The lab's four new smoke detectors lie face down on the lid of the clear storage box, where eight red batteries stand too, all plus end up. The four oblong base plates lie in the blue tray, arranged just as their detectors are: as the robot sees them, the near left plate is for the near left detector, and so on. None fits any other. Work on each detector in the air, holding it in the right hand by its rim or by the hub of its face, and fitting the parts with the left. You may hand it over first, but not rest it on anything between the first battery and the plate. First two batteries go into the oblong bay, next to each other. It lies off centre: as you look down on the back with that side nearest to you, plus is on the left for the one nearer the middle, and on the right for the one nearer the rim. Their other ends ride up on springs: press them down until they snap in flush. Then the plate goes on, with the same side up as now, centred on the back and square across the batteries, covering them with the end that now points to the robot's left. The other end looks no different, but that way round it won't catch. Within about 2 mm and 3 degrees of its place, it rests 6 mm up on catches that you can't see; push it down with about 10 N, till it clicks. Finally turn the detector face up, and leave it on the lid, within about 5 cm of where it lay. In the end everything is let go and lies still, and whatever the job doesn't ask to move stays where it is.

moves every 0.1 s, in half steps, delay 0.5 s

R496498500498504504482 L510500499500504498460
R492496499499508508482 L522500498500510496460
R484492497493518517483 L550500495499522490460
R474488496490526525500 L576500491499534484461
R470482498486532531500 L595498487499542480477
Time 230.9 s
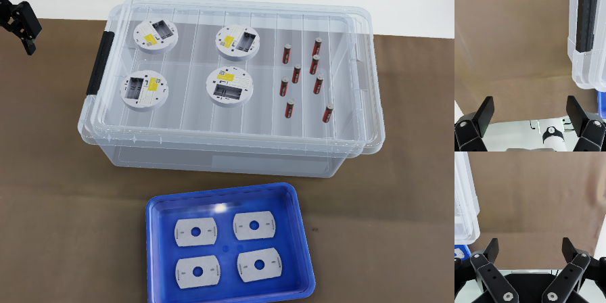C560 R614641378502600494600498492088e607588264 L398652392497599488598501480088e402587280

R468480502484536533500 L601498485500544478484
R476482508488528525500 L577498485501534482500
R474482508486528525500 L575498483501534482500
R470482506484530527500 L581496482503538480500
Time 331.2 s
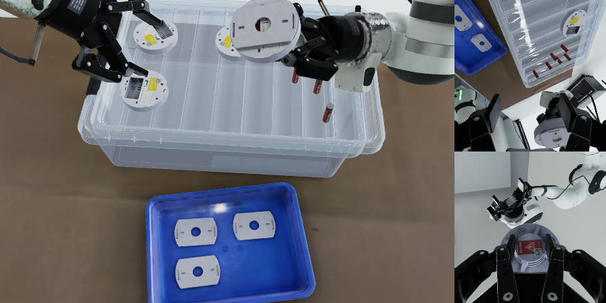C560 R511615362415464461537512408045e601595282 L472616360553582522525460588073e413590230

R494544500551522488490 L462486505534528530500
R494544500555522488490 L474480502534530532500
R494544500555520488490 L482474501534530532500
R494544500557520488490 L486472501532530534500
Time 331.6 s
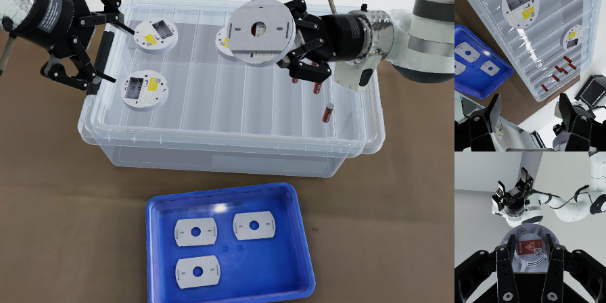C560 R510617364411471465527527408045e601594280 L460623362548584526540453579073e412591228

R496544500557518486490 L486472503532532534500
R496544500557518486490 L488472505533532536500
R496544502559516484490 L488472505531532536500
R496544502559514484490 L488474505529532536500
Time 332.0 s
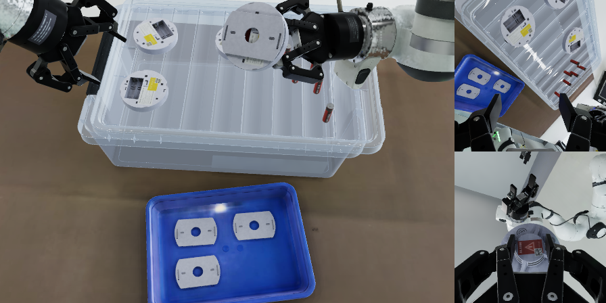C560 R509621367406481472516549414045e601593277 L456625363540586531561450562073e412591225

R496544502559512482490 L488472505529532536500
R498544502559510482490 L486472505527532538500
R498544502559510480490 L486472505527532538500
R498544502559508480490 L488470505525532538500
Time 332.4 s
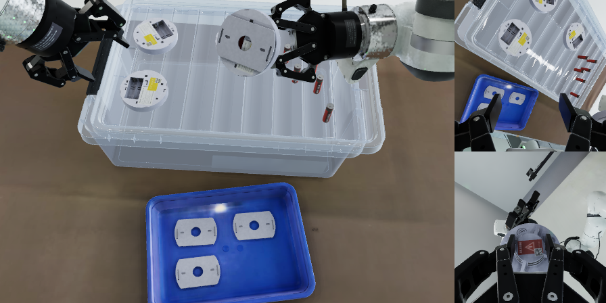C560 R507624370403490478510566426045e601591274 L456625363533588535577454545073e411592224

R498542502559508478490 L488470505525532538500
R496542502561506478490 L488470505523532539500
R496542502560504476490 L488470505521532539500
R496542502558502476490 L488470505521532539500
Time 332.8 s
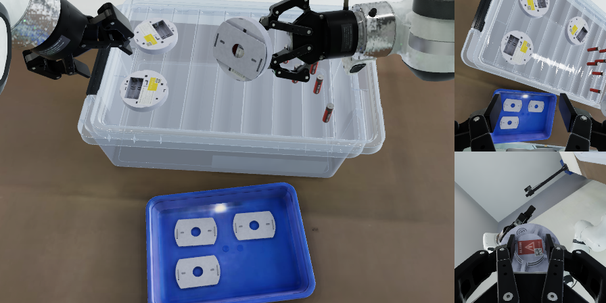C560 R506628373401502486509585448045e600590271 L455626363522589539592467522073e411593222

R496542502558500474490 L488468505518524531500
R496542504558500474490 L488468505516518523500
R496542504558498472490 L488468505513508513500
R496540504558498470490 L486468505511504509500
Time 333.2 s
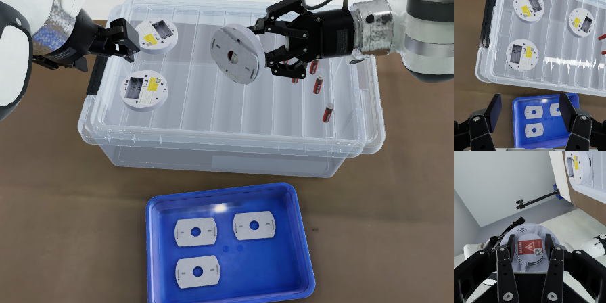C560 R505631376401512494513595471045e600589268 L455626362513589543599485502073e410593222

R496540504558496470490 L486468505510500505500
R498538504558494470490 L488468505508498503500
R498538504558492468490 L488468505508498503500
R498538504556492466490 L488468505508498503500
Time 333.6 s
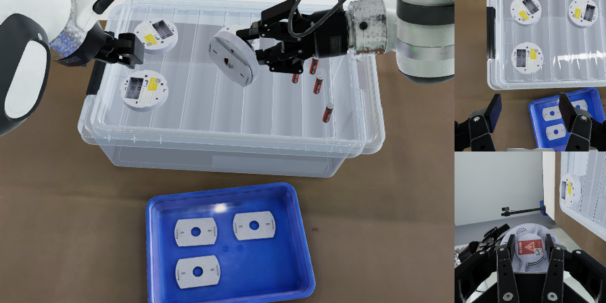C560 R504634378402521500521598492045e599588266 L455626362508589545599497489073e410593221

R498538504556490466490 L490470505508498501500
R498538504556488466490 L492476503506498500500
R498538504556488464490 L494484502
R498540502554486464490 L494492504
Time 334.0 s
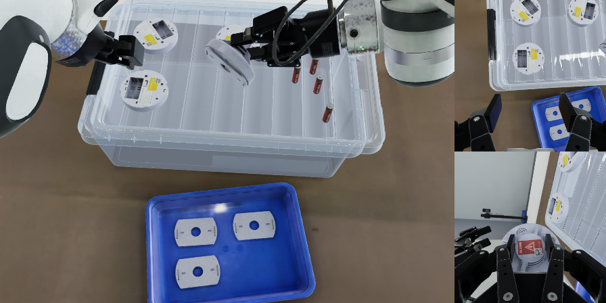C560 R502638381406532509533592520045e598588265 L455626362507588546599499487073e410593221

R498540502554486462490 L498498506
R498538500552484462490 L500500506
R500538502551482460490 L500502504
R500536502551482460490 L502502504
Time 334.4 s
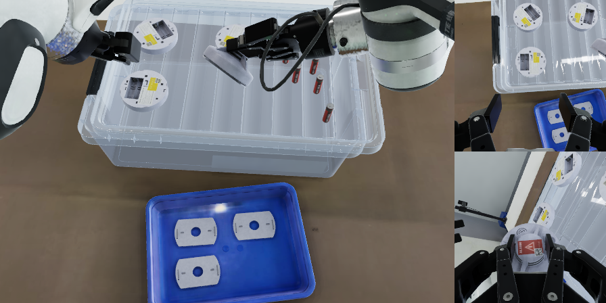C560 R501641383410540515543581539045e597588264 L454623362506587549599500488073e410594220

R500536504551480460490 L502502504
R498538504549480459490 L502502504
R496538506547478457490 L502502504
R495538508547478457490 L504502504
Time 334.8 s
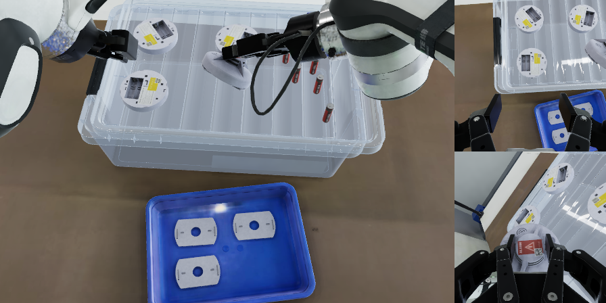C560 R500646385416549522552563558045e596588263 L453622362506586550599500488073e410594219

R493540511545476459490 L504502504
R493544515543476459490 L504502504
R491558517534480466490 L504502504
R489570519528482470490
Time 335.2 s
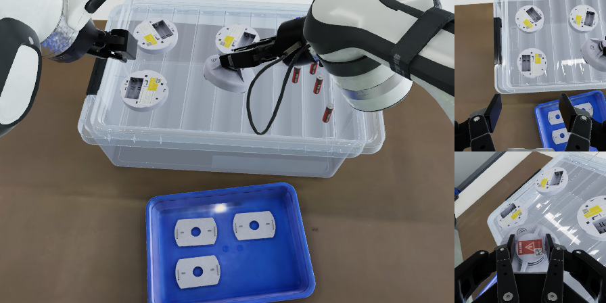C560 R499650386423557529557539573045e595588263 L453622362506586550599500488073e410594219

R489576519521486479490
R491574519515488483490
R491566517511490487490
R491548515509490491490
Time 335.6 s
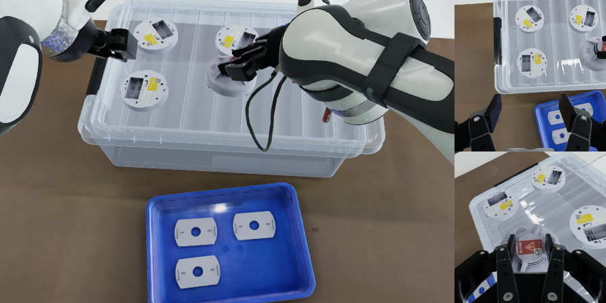C560 R499653386431564535555515582045e594588263 L453622363506587550599500488073e410594220

R491538511508490493490
R491530509508492495490
R490528507508492495490
R490528507508492495490
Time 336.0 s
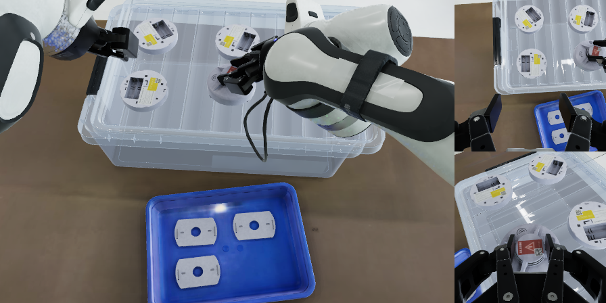C560 R498662387435567537554505584045e592589266 L454622363506587549599500488073e410594220

R490528507508492495490
R490528507508492495490
R490528507508492495490
R490524507508492495490
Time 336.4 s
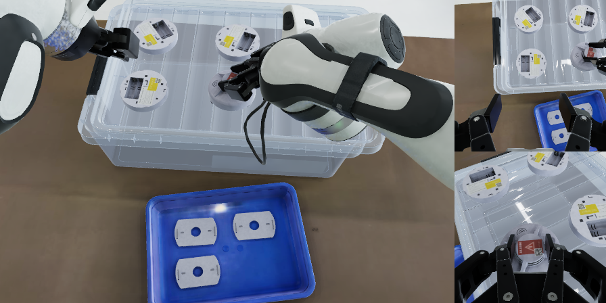C560 R498667388436567537553504585045e591590268 L454622363506587549599500488073e410594220

R490518507508492495490
R492514507508492495490
R492512507508492495490
R492510507508492495490
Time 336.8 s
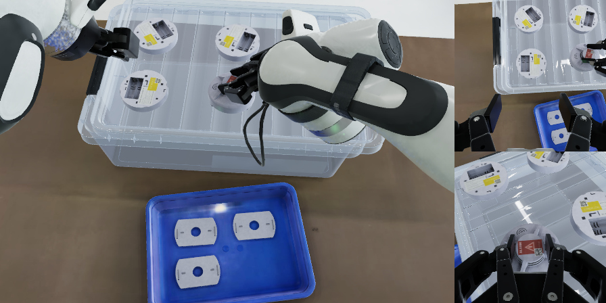C560 R498670388436567537553504585045e591590269 L454622363506587549599500488073e410594220

R492510507508492495490
R492510507506494496490
R494508506504496498490
R496504506
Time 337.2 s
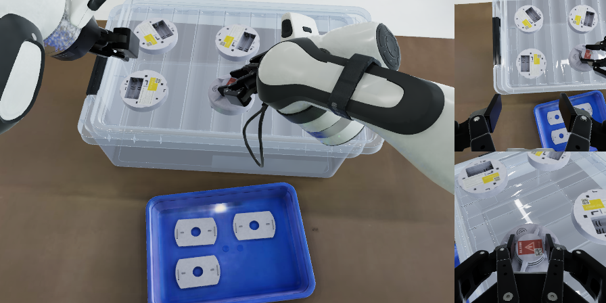C560 R498671388436567537553504585045e591591270 L454622363506587549599500488073e410594220

R496504506
R498502506
R498502506
R500504504
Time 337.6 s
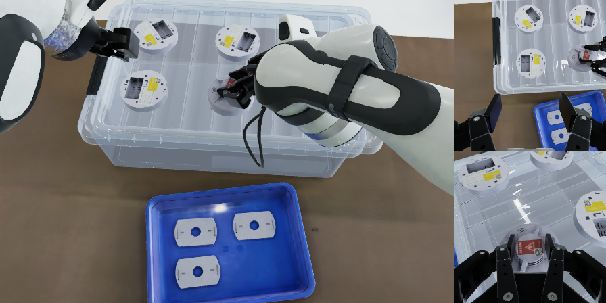C560 R498672388436567537551501586045e590591270 L454622363506587549599500488073e410594220

hold
hold
hold
hold
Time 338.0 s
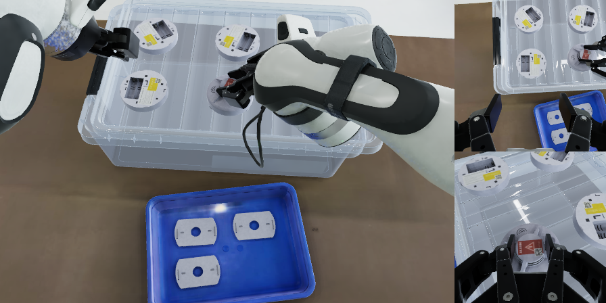C560 R497672388436567537550500586045e590591270 L454622363506587549599500488073e410594220

hold
R502502498500500500515
R502502498500500500515
R502502498500500500515
R502502498500500500511
R500498496
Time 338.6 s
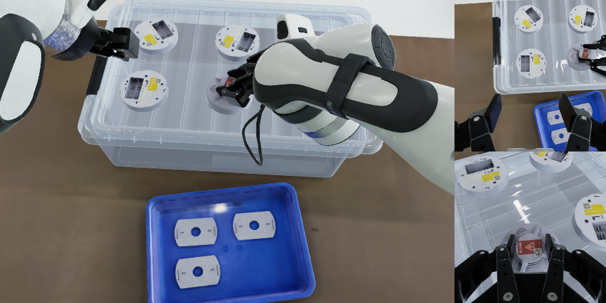C560 R497672389436567537550500586045e590591271 L454622363506587549599500488073e410594220

R498494496
R498494496
R498494496
R500494498
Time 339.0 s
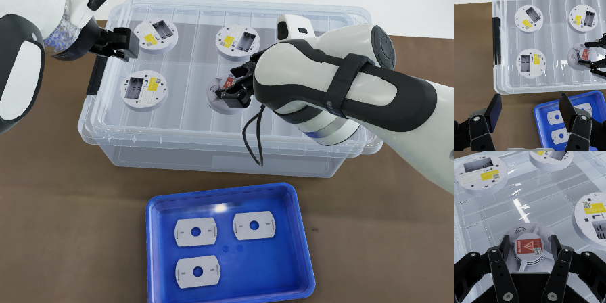C560 R497673389436567537550500586060e590591271 L454622363506587549599500488073e410594220

R500494498
R500494498
R502488498 L500512504
R502482498 L503526512
R506470496 L506550526
R508460493 L511572541
R509460491 L515574547
R513454487492502501500 L520582553
R517448487488504503500 L522584559
R523444486486506503500 L524588562
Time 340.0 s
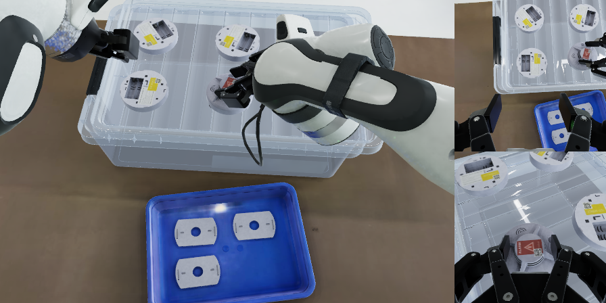C560 R497672389436567537550500587060e590591271 L454623363506587549599500488073e410594220

R529430484480510507500 L524592562
R535418482475512510500 L522594561
R535416480473514510500 L522588557
R545416479469516512500 L519584549
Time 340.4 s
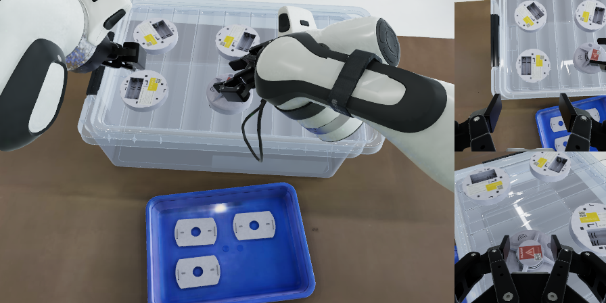C560 R496666389435565538550500586060e591590269 L454633368504586550599501489072e412593222

R551418476467516512500 L519582543
R551430478469516510500 L517574537
R567442479467516510500 L514570531
R583456478465516510500 L512566527
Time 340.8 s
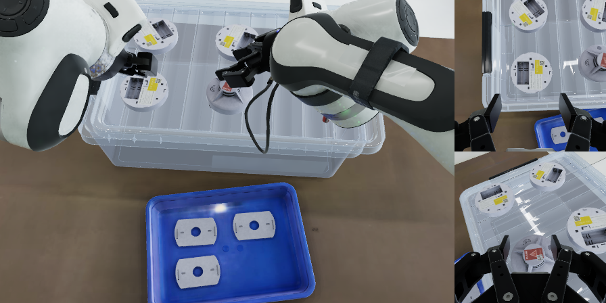C560 R498655388432564535554511584060e593589265 L456646375505586550599501489072e413590229

R585468480467516510500 L512560523
R593476480467516510500 L511550519
R595482477465516512500 L511540517
R598486473465516514500 L511532515
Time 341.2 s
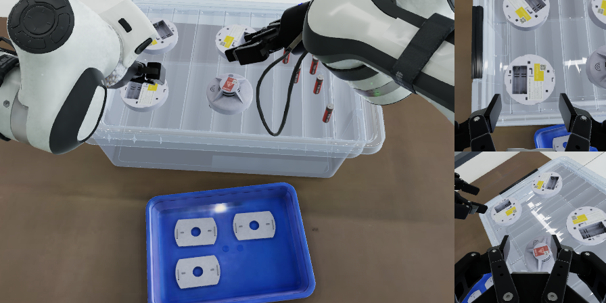C560 R504641385428562531558529576060e597587258 L457658379505587550599501489072e414588236

R604488471463518515500 L511524515
R606490469463518513500 L511518513
R604490467463518513500 L511514513
R602490465463518513500 L511514513
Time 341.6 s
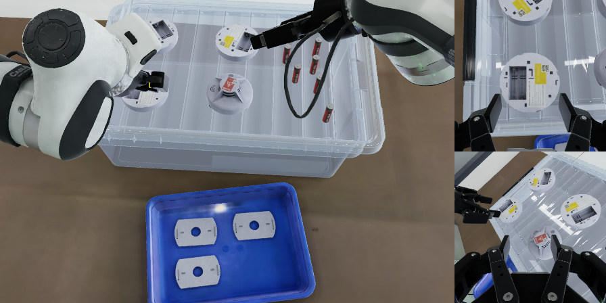C560 R517636385426562526560543567060e600586255 L457664381505587550599501489072e415587239

R602490465461518513500 L511514513
R600490465461516513500 L511514513
R600490467461516513500 L511512511
R600488469461516513500 L509510509
